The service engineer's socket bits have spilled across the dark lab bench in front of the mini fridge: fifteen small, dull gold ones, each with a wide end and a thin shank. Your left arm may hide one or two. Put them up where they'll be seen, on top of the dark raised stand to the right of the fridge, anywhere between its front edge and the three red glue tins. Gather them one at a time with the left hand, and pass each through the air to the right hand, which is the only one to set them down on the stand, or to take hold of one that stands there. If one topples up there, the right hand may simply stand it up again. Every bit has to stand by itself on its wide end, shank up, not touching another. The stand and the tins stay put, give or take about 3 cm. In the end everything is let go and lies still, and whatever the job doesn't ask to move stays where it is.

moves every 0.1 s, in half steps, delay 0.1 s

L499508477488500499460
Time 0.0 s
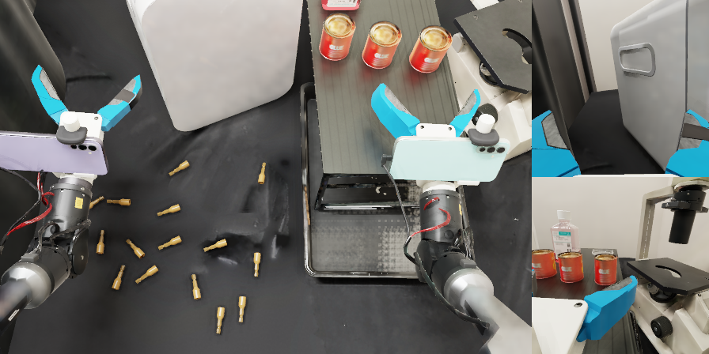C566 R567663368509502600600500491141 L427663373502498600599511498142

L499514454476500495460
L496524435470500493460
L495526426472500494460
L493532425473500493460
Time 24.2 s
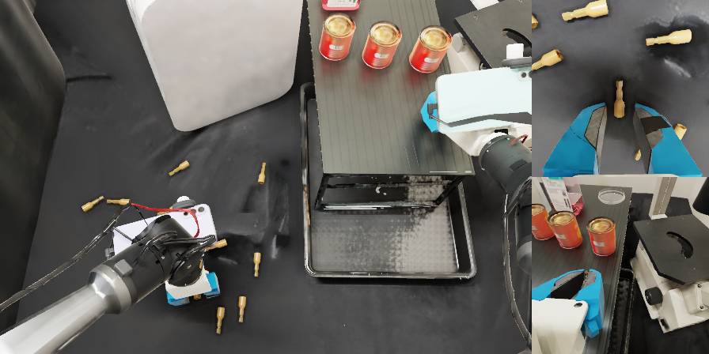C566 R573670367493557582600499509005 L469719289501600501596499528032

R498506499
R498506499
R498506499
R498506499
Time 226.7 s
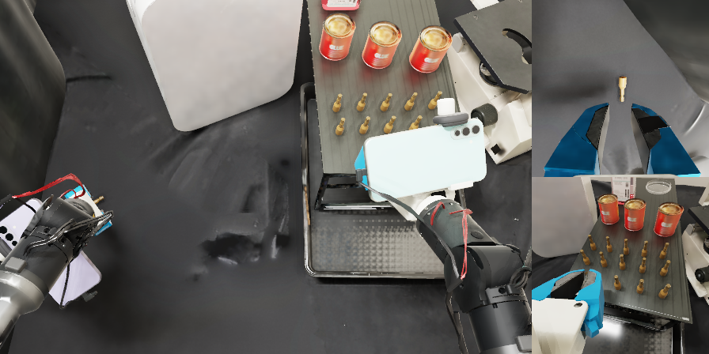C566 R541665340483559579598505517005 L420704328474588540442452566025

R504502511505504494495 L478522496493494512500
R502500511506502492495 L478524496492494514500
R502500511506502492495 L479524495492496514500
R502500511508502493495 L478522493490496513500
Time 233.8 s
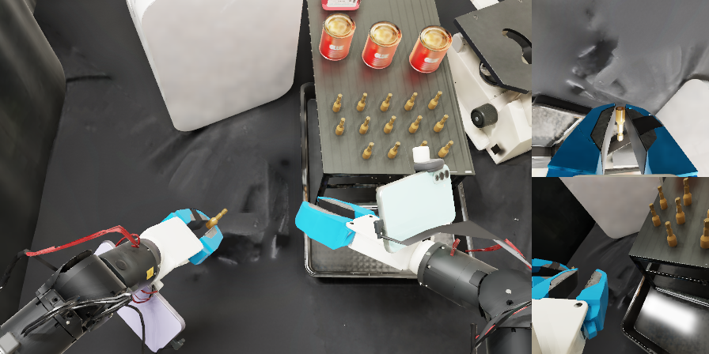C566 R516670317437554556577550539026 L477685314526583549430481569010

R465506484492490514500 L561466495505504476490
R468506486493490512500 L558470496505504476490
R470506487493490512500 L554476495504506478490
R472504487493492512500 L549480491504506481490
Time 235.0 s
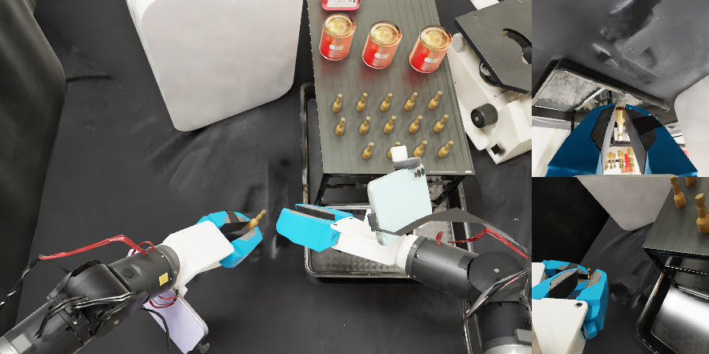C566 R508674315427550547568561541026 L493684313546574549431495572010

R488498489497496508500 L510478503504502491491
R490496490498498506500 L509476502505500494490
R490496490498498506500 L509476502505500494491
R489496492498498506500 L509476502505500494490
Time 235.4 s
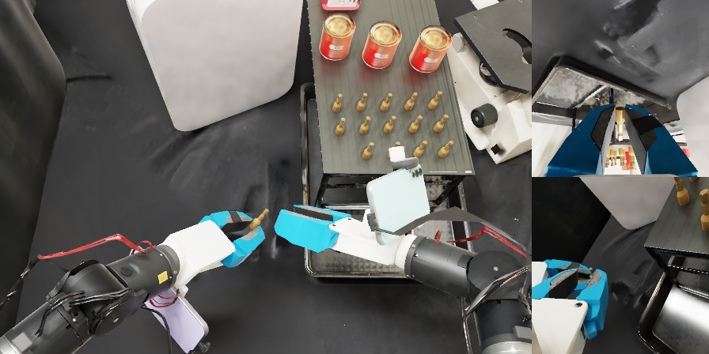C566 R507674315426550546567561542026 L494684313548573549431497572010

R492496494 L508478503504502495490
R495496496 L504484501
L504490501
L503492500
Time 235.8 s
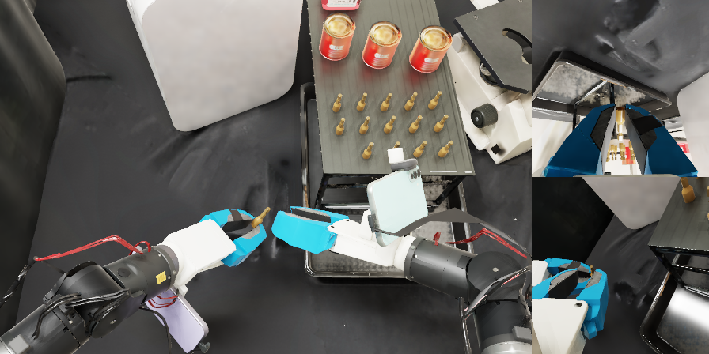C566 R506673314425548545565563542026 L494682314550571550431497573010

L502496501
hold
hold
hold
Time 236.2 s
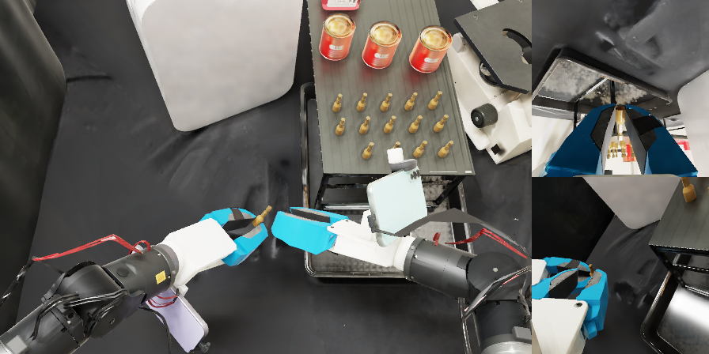C566 R506673314425548545565563542026 L495681314550570550432497573010

hold
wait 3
R481506509
R461514519
R459518525
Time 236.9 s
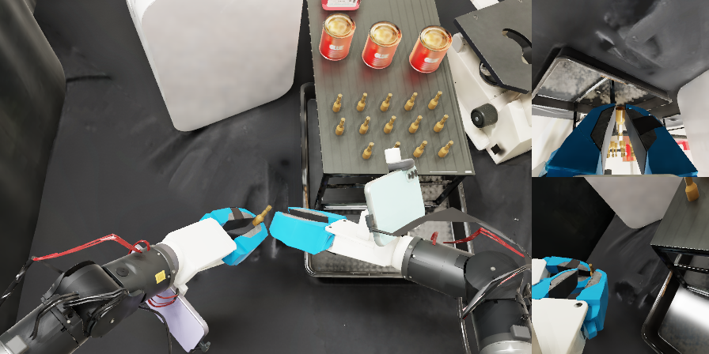C566 R504674314424548544565563542026 L495680314550570550431497573010

R467518531
R485512524500504500494
R497506518501504498494
R502502511
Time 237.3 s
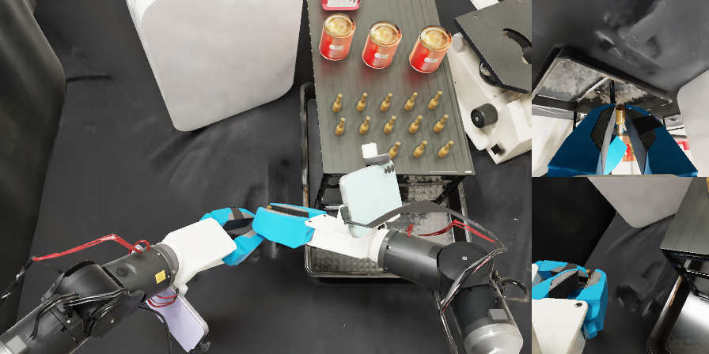C566 R498677316424548543564564542022 L495680314550570550431497573010

R504500508
R504498508
R504498508
R502498507501502498494
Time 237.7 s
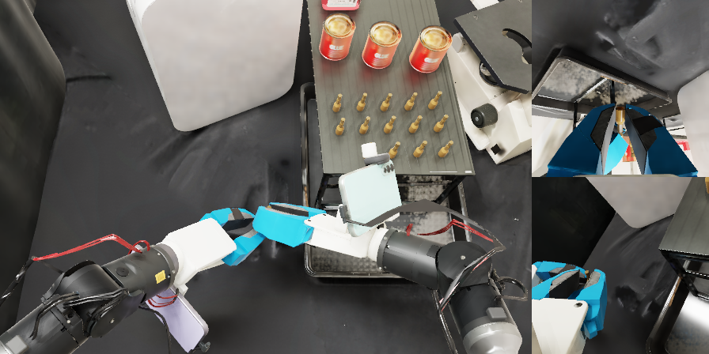C566 R499677317424548543565564542021 L495681314550571550431497573010

R502498504500502500494
R500498503
hold
hold
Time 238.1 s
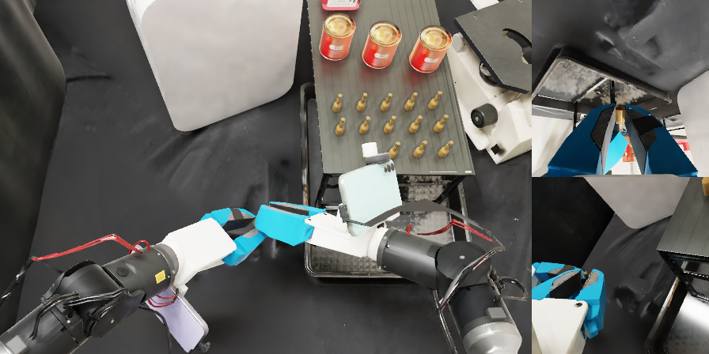C566 R499677317425549544565564541015 L495681314550571550431497573010

hold
R500498500502500501484
R500498500502500501484
R502500501501500498495
R500500500500500500495
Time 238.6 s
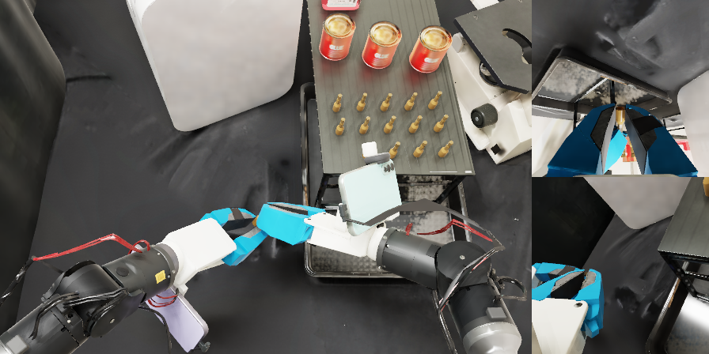C566 R499677317424548544565564542005 L495681314550571550432497573010

R500500500500500500496
L500500500500500500516
L500500500500500500516
L500500500500500500513
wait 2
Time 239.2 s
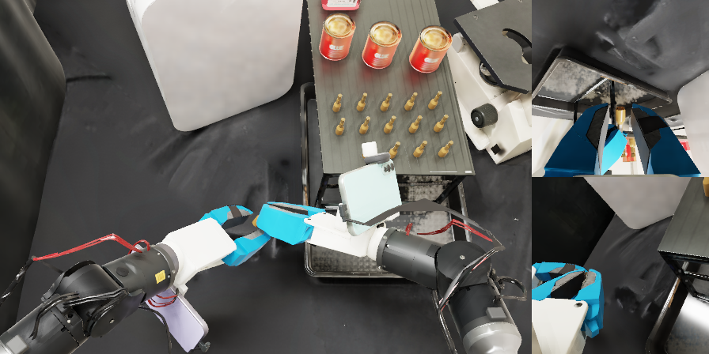C566 R499677318424548544565564542005 L495681314550571550432497573025

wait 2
R510492500 L490488490
R518482499 L481476481
R525472506506506492495 L465454477503496502500
R528462509512510484496 L455436477505494504500
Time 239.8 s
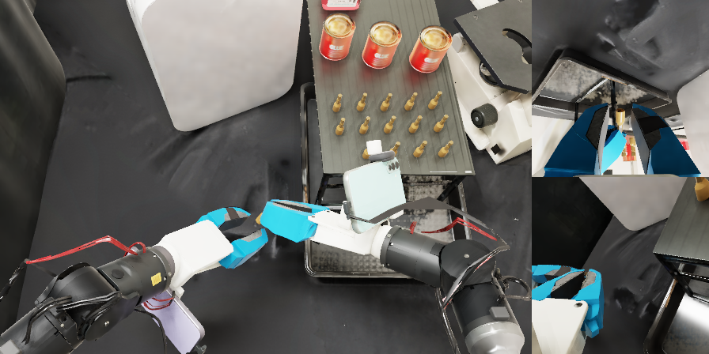C566 R500676319425549545566563541005 L493679312550571550431497573026

R521470508511508486496 L462450487504494505500
R531470518513510482495 L454456491505494506500
R543470527515514479495 L444458496504494508500
R536474522513512482495 L451468496502496507500
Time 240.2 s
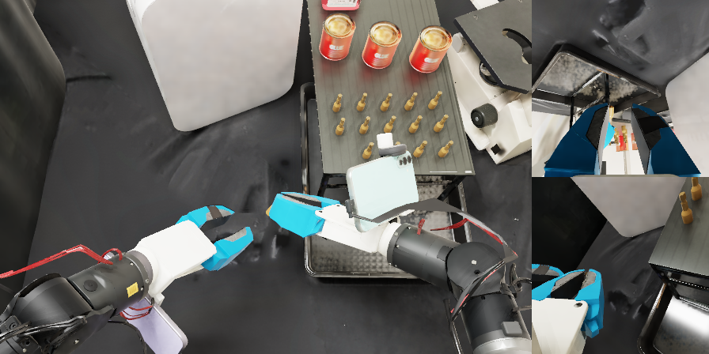C566 R505671320431552551572556541005 L487670310547571553429495570026

R543474527516514482496 L449472502504496508500
R547474530515512479495 L450476503505496506500
R557472537518514476496 L446476502505496506500
R562472541518516476495 L445476504504496505500
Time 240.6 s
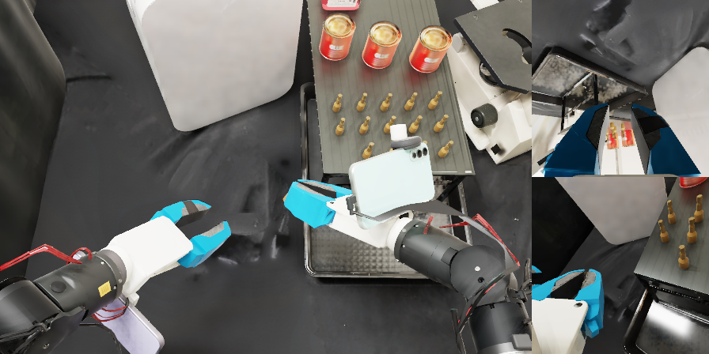C566 R511668325441555559580544540005 L479665311542571556426491567026

R565476543516516475495 L446480505504496505500
R567478544517516473495 L446484505504496505500
R564482548517518473495 L446490505505496506500
R560486547517518473495 L451496506504496508500
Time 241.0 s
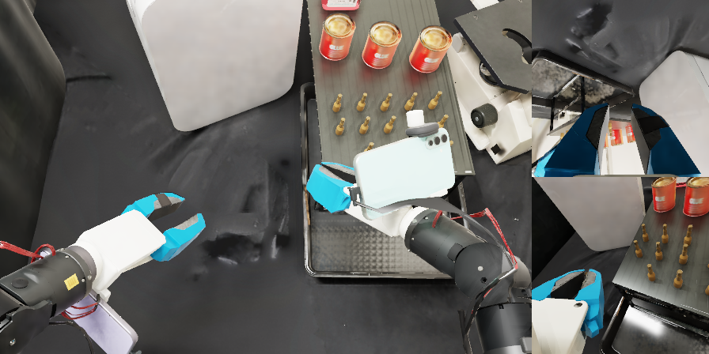C566 R521665331453558567588530536005 L469662313538571559424488564026

R545490536513514480496 L465498504504496505500
R537494535513512480496 L477504501504496505500
R531496533511512481496 L486508499
R526498532511512481496 L484514501502496504500
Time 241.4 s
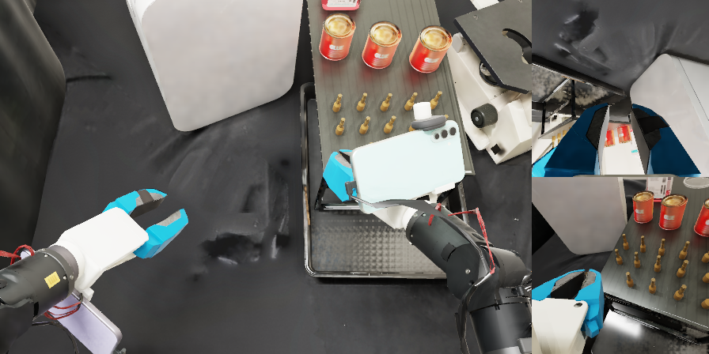C566 R527664336465558573593517532005 L464661314535571561423485562026

R525498531509510484496 L486514502502496504500
R520498527510508487496 L489508504505496504500
R515500524510506487496 L494504505
R511500523510506487496 L496500505
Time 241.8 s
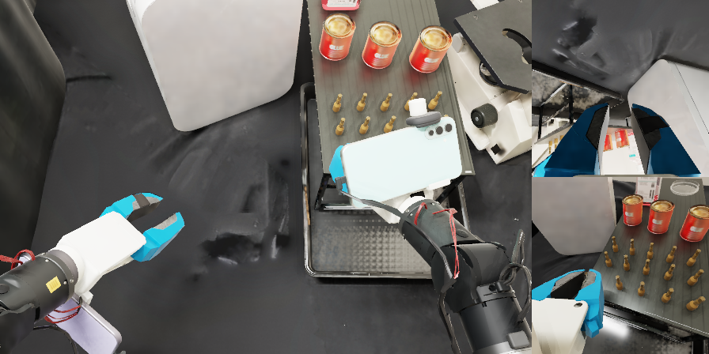C566 R530665339473558577596508528005 L462663313533572561422484561026

R509506522508508486496 L499498504
R506508519505508486496 L499498504
R506504515504504491496 L499498504
R504500511505502494496
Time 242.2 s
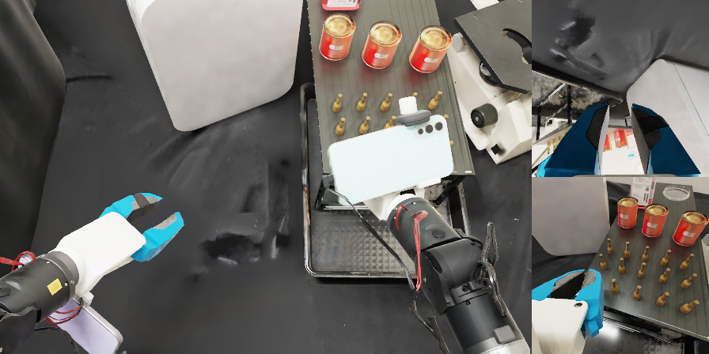C566 R531666341480558579597501524005 L462663313533571562422483560026

R501494508505500496496
R501494508
R501494506
R501496506
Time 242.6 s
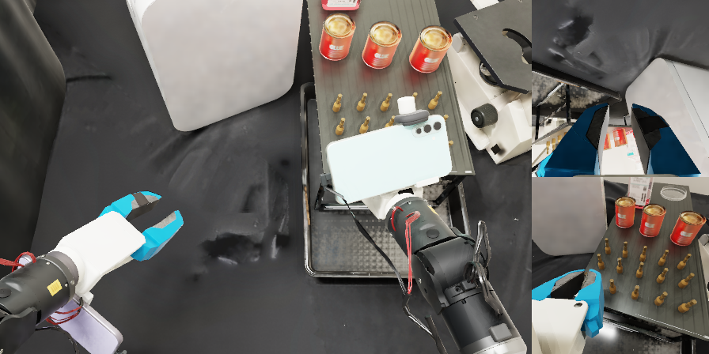C566 R531666342481558579597500523005 L462663314532571563422483560026

R499496504
hold
hold
hold
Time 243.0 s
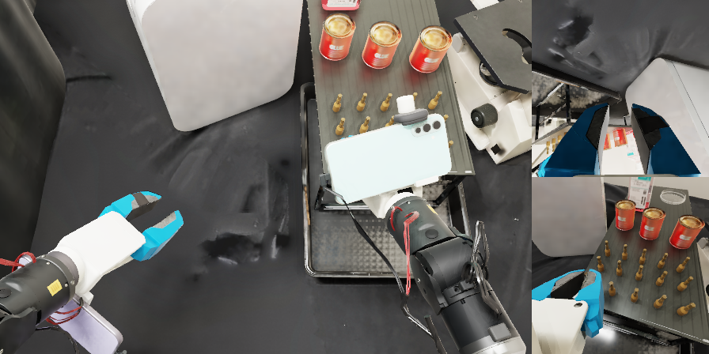C566 R531666342481557580597499523005 L462663314532571563422483560026

hold
R500508500
R500514503
R500518503
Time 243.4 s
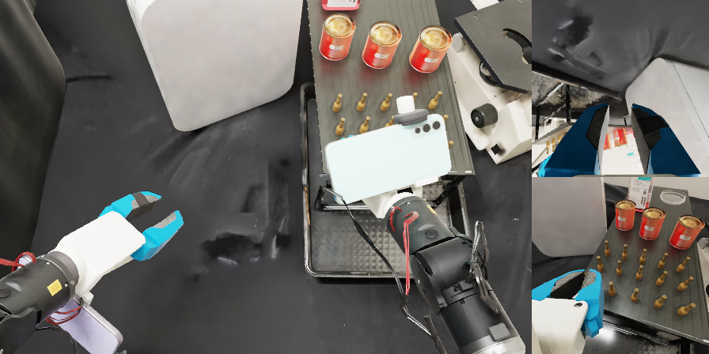C566 R531666342481557580597499524005 L462663314532571563422483560026

R500514503
R500512503
R500512503
R502508501
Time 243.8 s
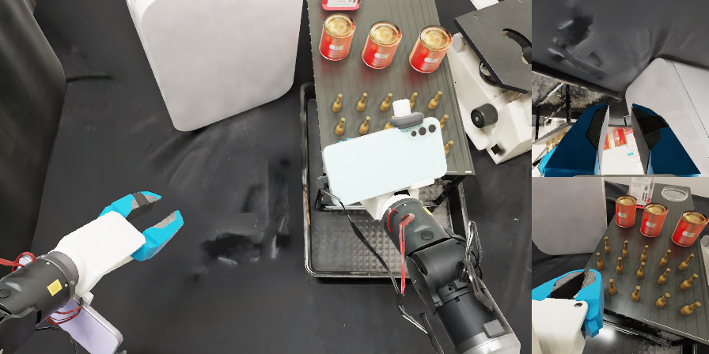C566 R531669343481557580597499524005 L462663314532571563422483560026

R502506501
hold
hold
hold
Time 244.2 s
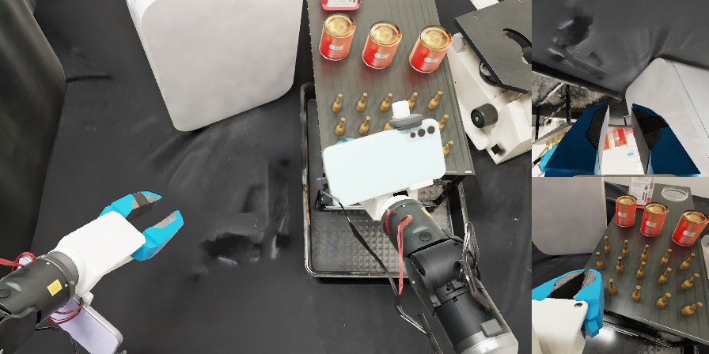C566 R531669343481557580597499524005 L462663314532571563422483560026

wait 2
R503502500500500500515
R501502498500500500515
R500502500500500500511
hold
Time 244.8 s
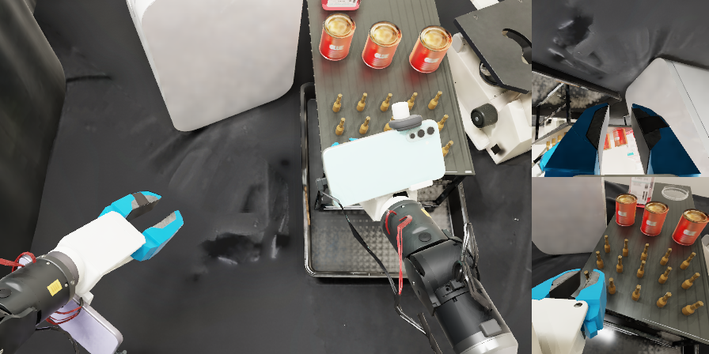C566 R531670343481557580597499524018 L462663314532571563422483560026

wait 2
R505482484
R507470468
R512452447
R516438435
R515426429499500502508
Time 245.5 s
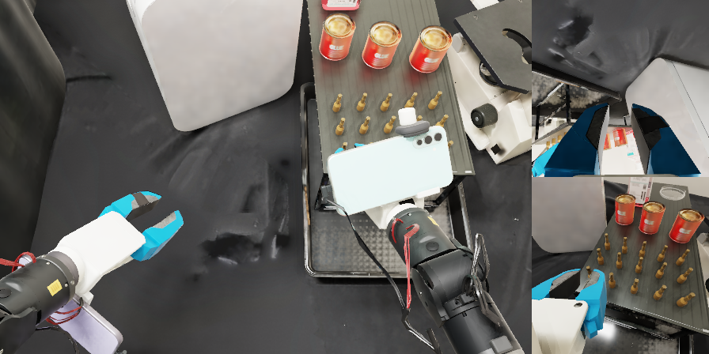C566 R533667338482557580597498523018 L462663314532571563422483560026

R515420426499498502508
R511426431
R509436437
R507460458
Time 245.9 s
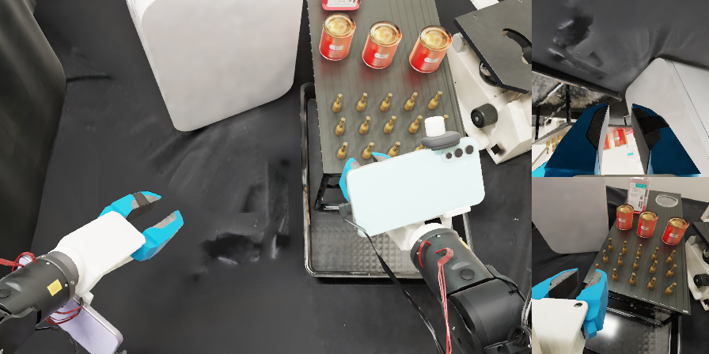C566 R535655328481557580597499523026 L462663314532571563422483560026

R506478475
R504490485
R500492490
R502490491
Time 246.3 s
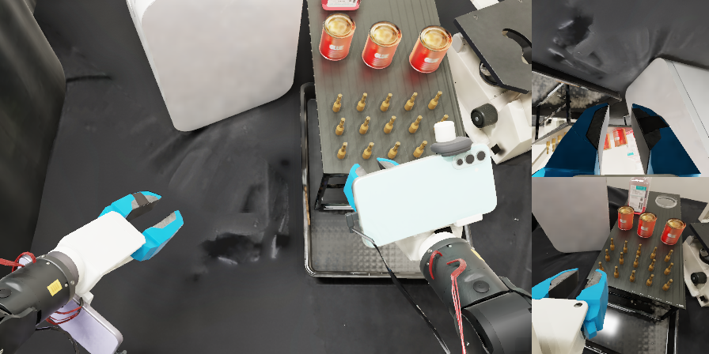C566 R535652325481558579597499524026 L462663314532571563422483560026

R502490491
R502490494
R500494497
hold
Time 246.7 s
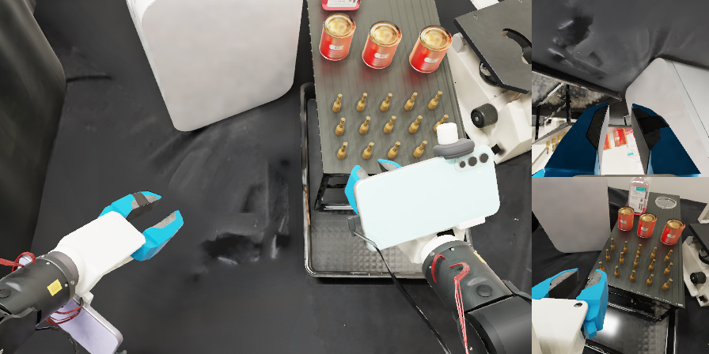C566 R535651324481557580597499524026 L462663314532571563422483560026

hold
hold
hold
hold
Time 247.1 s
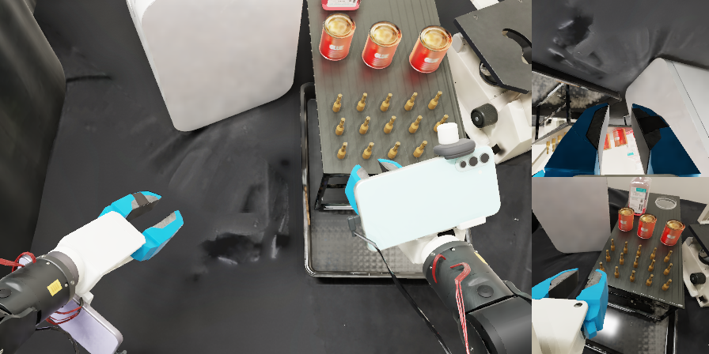C566 R535651324481557580597499524026 L462663314532571563422483560026

hold
hold
hold
hold
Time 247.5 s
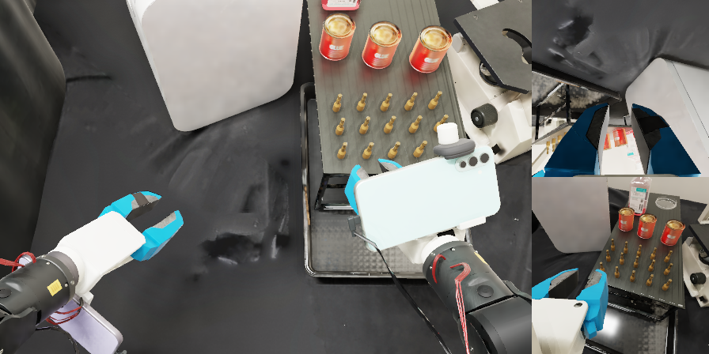C566 R535651324481557580597499524026 L462663314532571563422483560026

hold
hold
hold
hold
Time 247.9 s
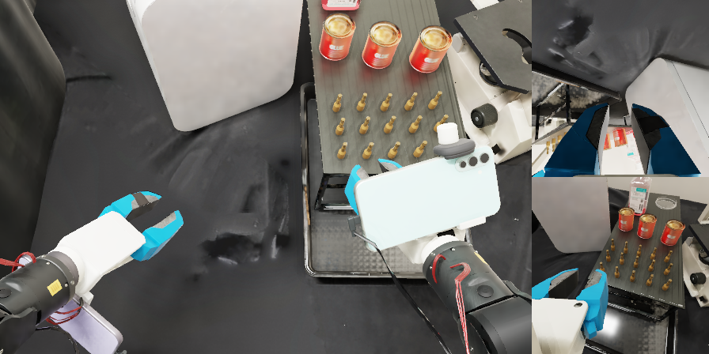C566 R535651324481557580597499524026 L462663314532571563422483560026

done
